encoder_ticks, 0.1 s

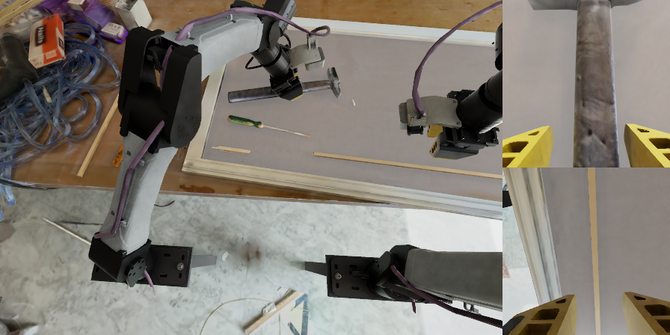R joints -18 89 72 -74 0 -102, 251 -330 127, -1 1 -100, 100 -10 -1, 32. L joints -28 144 122 -46 25 46, 466 -79 24, 10 -53 -84, -98 -19 1, 49. Camera 27 -8 545, 35 6 -93, 5 -100 -4
1847,3056,2864,1210,2046,887,32,1728,3691,3435,1526,2328,2567,49

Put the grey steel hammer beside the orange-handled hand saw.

1847,3056,2864,1210,2046,887,32,1727,3689,3427,1524,2332,2574,50
